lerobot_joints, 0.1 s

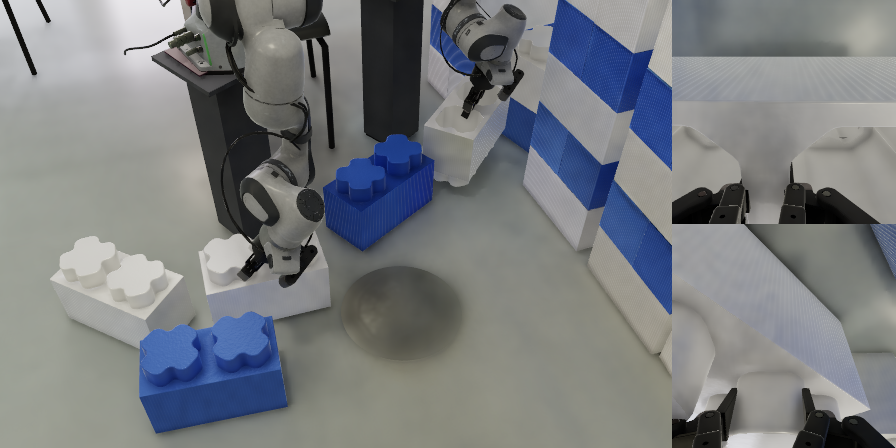R joints -19 87 -8 -99 -32 154 -7, 239 -515 176, -55 -17 -82, 30 -96 0, 54. L joints -7 79 -3 -116 -80 177 57, 251 309 217, -27 -7 -96, 27 -96 0, 26. Camera 1220 -1088 1367, -54 48 -69, 69 72 -5
{"right_j1.pos": -18.7, "right_j2.pos": 87.1, "right_j3.pos": -7.8, "right_j4.pos": -99.3, "right_j5.pos": -31.5, "right_j6.pos": 154.5, "right_j7.pos": -6.9, "right_grip.pos": 61, "left_j1.pos": -6.6, "left_j2.pos": 79.0, "left_j3.pos": -3.3, "left_j4.pos": -115.9, "left_j5.pos": -80.4, "left_j6.pos": 176.8, "left_j7.pos": 57.0, "left_grip.pos": 30}

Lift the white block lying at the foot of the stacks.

{"right_j1.pos": -18.7, "right_j2.pos": 86.8, "right_j3.pos": -7.8, "right_j4.pos": -99.8, "right_j5.pos": -31.5, "right_j6.pos": 154.7, "right_j7.pos": -6.7, "right_grip.pos": 17, "left_j1.pos": -6.6, "left_j2.pos": 79.0, "left_j3.pos": -3.3, "left_j4.pos": -115.9, "left_j5.pos": -80.4, "left_j6.pos": 176.8, "left_j7.pos": 57.0, "left_grip.pos": 0}
